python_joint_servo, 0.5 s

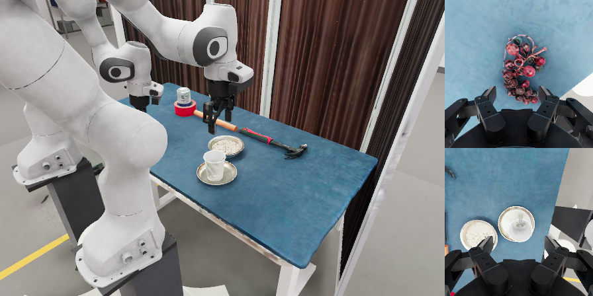R joints 8 -32 -5 -163 -4 131 39, 335 -229 206, 0 -1 -100, -98 -21 0, 85. L joints 14 -6 -30 -169 2 158 -18, 293 180 54, -9 9 -99, -70 -71 -1, 72. Camera -219 -770 640, 60 58 -55, 69 -72 0
right.servo_j([0.148, -0.551, -0.089, -2.842, -0.068, 2.293, 0.686])
right.gripper.move(0.085)
left.servo_j([0.251, -0.099, -0.531, -2.948, 0.030, 2.753, -0.316])
left.gripper.move(0.072)

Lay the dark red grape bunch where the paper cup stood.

left.servo_j([0.331, 0.069, -0.511, -2.915, 0.367, 2.852, -0.541])
left.gripper.move(0.060)
